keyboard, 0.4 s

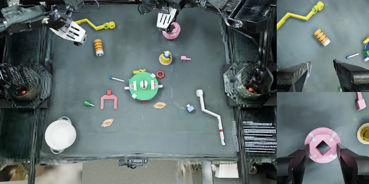R 148 921 524, 23 97 -9, -34 -1 -94, 51. L -228 809 405, 25 96 15, 85 -14 -50, 40. Camera 990, 0 97 24, 100 0 0

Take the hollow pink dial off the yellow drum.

R> d1 f6 s1 x41
